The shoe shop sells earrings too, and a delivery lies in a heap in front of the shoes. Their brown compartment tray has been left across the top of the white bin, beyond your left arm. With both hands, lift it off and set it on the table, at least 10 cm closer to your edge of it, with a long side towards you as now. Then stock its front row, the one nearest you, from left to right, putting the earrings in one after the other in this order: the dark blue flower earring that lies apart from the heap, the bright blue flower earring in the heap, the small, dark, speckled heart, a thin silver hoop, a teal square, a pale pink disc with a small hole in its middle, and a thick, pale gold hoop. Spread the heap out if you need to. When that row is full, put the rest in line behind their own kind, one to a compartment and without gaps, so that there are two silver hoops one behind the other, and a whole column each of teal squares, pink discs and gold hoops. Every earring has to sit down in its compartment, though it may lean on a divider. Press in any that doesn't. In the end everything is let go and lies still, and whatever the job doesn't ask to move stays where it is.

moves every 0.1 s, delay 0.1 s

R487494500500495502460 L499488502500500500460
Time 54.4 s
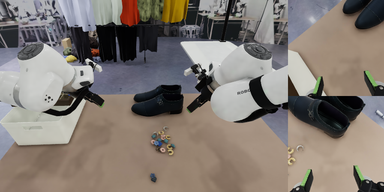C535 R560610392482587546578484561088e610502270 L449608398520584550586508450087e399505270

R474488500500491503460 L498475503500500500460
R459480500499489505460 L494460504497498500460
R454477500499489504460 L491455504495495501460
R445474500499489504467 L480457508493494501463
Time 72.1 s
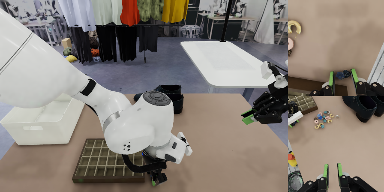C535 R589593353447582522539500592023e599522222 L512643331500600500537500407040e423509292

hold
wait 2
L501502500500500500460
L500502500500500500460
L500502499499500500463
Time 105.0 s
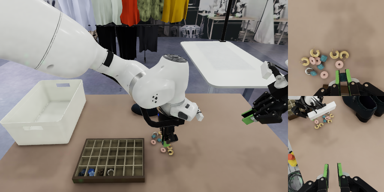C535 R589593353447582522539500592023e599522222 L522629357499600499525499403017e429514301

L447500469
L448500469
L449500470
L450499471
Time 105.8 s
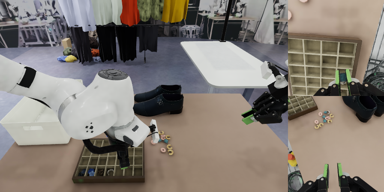C535 R589593353447582522539500592023e599522222 L485630335499600499525500403017e406505271

L499511499
L500508500
L501503500
hold
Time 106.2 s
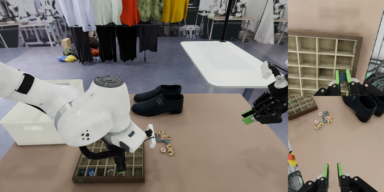C535 R589593353447582522539500592023e599522222 L484634334500600499525499403017e406505271

hold
hold
L500500500500500500514
L500500500500500500513
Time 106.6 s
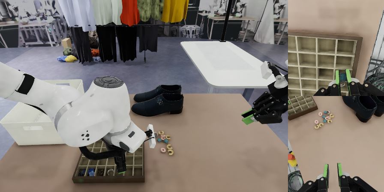C535 R589593353447582522539500592023e599522222 L484634334500600499525499403017e406505271

L500499501500500500513
L500498501500500500506
L503491502
L506484504
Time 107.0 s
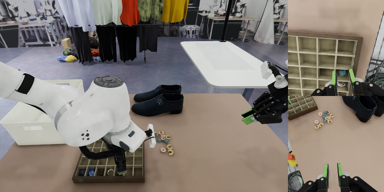C535 R589593353447582522539500592023e599522222 L484634334500600499525499403030e406505271

L518486512
L529493518
L542502526
L547502530
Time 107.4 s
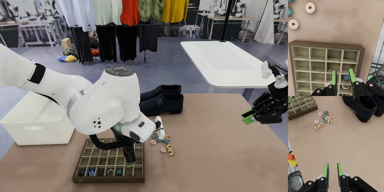C535 R589593353447582522539500592023e599522222 L491629338500600500525500403030e408505275

L548500532
L547499530
L543500527
L538500524
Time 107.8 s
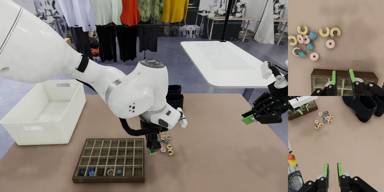C535 R589593353447582522539500592023e599522222 L512630352500600499525499403030e423510294

L528499518
L522498514
L511498507
L503499502
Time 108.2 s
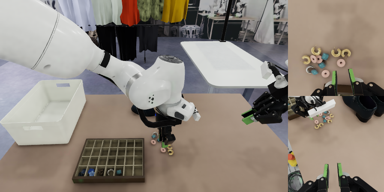C535 R589593353447582522539500592023e599522222 L523630360500600499525499403030e430515303

hold
hold
hold
hold
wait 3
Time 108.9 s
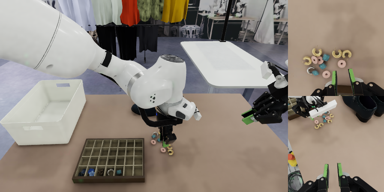C535 R589593353447582522539500592023e599522222 L524630360500600499525499403030e430515304

hold
L500503500
L500506500
L501508500
L502509501
L501508501
L501508501
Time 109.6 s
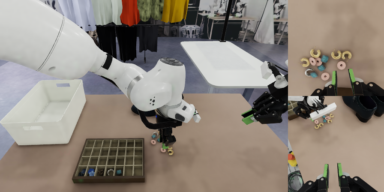C535 R589593353447582522539500592023e599522222 L523633360500600499525499403030e431516305

L501508501
L501507501
L501507501
L501507501
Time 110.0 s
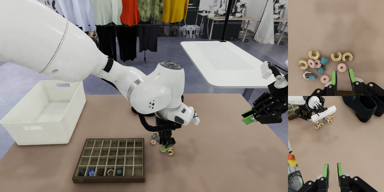C535 R589593353447582522539500592023e599522222 L523635359500600499525499403030e431516306

L501507501
L501507501
L501507501
L502507501
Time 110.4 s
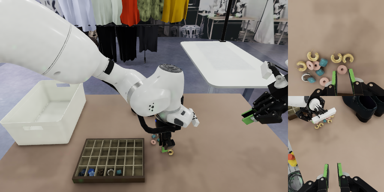C535 R589593353447582522539500592023e599522222 L523638359500600499525499403030e432517306

L502507501
L501505501
L501504501
L501504501
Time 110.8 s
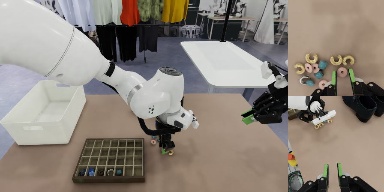C535 R589593353447582522539500592023e599522222 L523640359500600499525499403030e433518307

L502504501
L501504501
L501504501
L501504501
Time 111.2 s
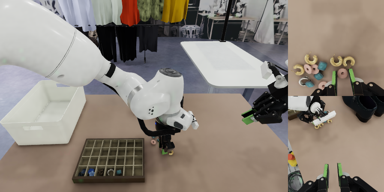C535 R589593353447582522539500592023e599522222 L523641359500600499525499403030e433518308

L502504501
L501503501
L501503501
L501503501
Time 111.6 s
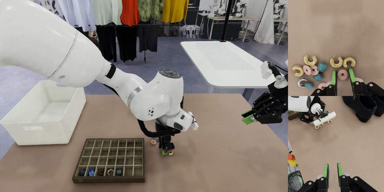C535 R589593353447582522539500592023e599522222 L523642359500600499525499403030e433518308

L502504501
L502503501
L501503501
L501503501
L501503501
L501503501
L501503501
L500500500
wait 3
L500500500500500500470
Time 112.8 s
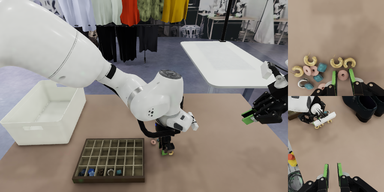C535 R589593353447582522539500592023e599522222 L523642360500600499525499403030e433518308

L500499500501500500470
L500500500501500500473
L500500500500500500479
L500496500500500500479
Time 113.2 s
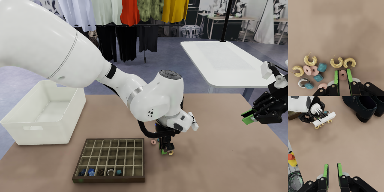C535 R589593353447582522539500592023e599522222 L523642360500600500525500403021e433518308

L500493500500500500479
L500481500
L500472499
L500471499
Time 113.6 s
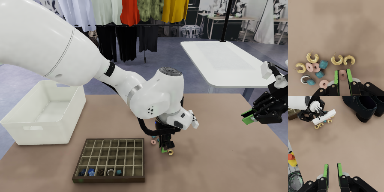C535 R589593353447582522539500592023e599522222 L523638360500600500525500403021e432517306

L500477499
L501490500
L501496500
hold
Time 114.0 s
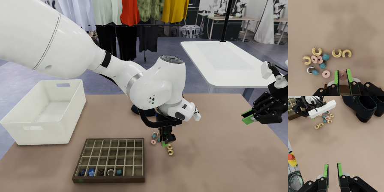C535 R589593353447582522539500592023e599522222 L523630360500600500525500403021e430515303

hold
L490500492
L479500485
L464498474
L458497468
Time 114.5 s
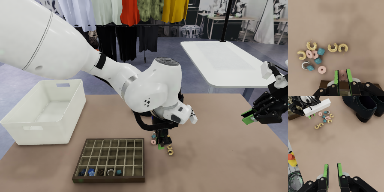C535 R589593353447582522539500592023e599522222 L518631355499600499525500403021e426512299

L451498462
L448499460
L454500465
L463501471
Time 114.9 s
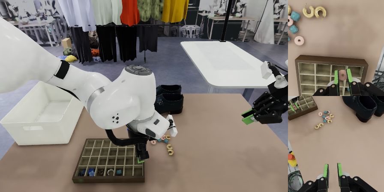C535 R589593353447582522539500592023e599522222 L498630340499600500525500403021e414506282

L481509484
L490514493
L499512499
L500506500
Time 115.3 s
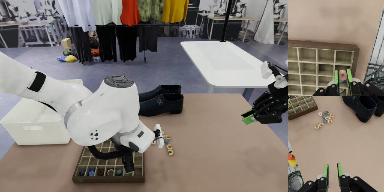C535 R589593353447582522539500592023e599522222 L490633334500600500525500403021e408505274

hold
hold
hold
hold
L500500501500500500514
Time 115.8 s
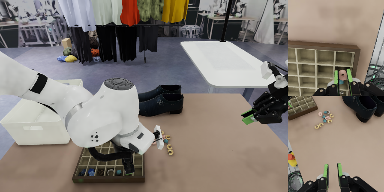C535 R589593353447582522539500592023e599522222 L490635334500600500525500403021e409505275

L500500500500500500511
L500499500500500500511
L501498500500500500510
L503491503
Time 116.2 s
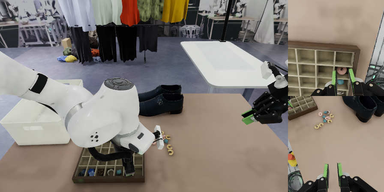C535 R589593353447582522539500592023e599522222 L490635334500600500525500403031e409505275

L506484506
L516486516
L524493525
L535501536
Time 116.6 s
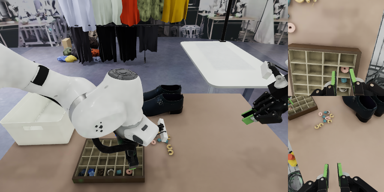C535 R589593353447582522539500592023e599522222 L494630338500600500525500403032e410505277

L540502541
L542500542
L541500541
L541500541
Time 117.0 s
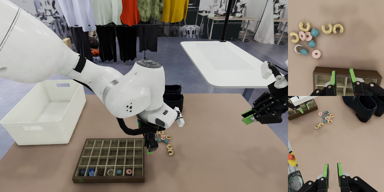C535 R589593353447582522539500592023e599522222 L510631355500600500525500403032e422510295

L541500541
L537500536
L533500532
L525499524
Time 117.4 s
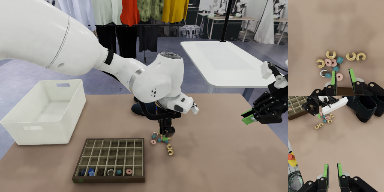C535 R589593353447582522539500592023e599522222 L526631371500600500525500403032e433519309

L519499520
L509499509
L503499503
hold
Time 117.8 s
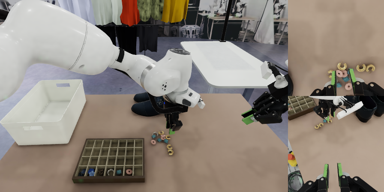C535 R589593353447582522539500592023e599522222 L532631377500600500525500403032e438524315

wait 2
L499510500
L499521500
L501527501
L502524501
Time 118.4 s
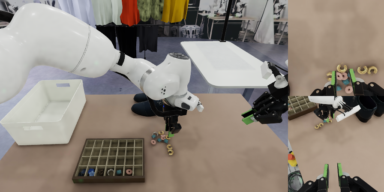C535 R589593353447582522539500592023e599522222 L531635377499600499525500403032e438525316

L501513501
L501508500
L501504500
L501502500
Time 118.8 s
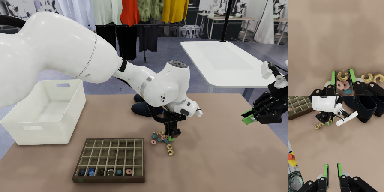C535 R589593353447582522539500592023e599522222 L532642377500600500525500403032e440527317

L501501501500500500468
L501501501500500500468
L501501501500500500471
L501501501500500500476
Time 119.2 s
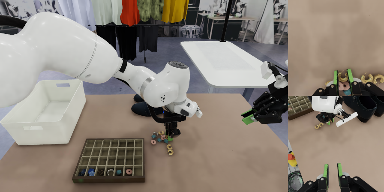C535 R589593353447582522539500592023e599522222 L532642377500600500525500403024e440528318

L501497501500500500476
L500494500500500500476
L500482500
L499473499
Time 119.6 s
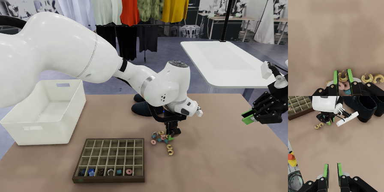C535 R589593353447582522539500592023e599522222 L532641377500600500525500403024e440527317

L500471498
L499477498
L500490499
L500496499
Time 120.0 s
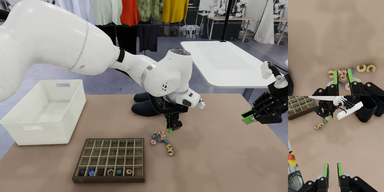C535 R589593353447582522539500592023e599522222 L532631377499600500525500403024e438525315

hold
hold
L492500489499498500490
L484500480500496500490
L474498467501495499490
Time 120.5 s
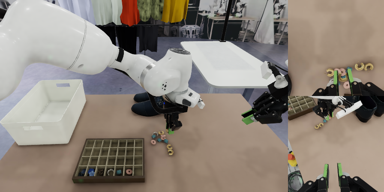C535 R589593353447582522539500592023e599522222 L531631376499600499526499404024e438524314

L470498460501495499490
L462499452500495500490
L460499450500495499490
L459499448500494499490
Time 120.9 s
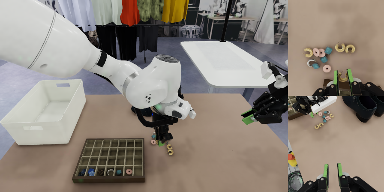C535 R589593353447582522539500592023e599522222 L517630358499600499534500406024e427513300

L460499449501494499490
L468501457501495500490
L474503465500495499490
L485509481500496499490
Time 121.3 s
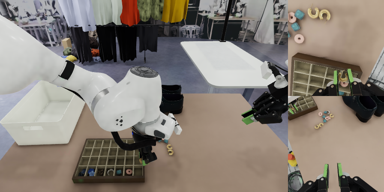C535 R589593353447582522539500592023e599522222 L504630340499600500541500409024e416506284

L492514491500497499490
L499512498
L500507500
hold
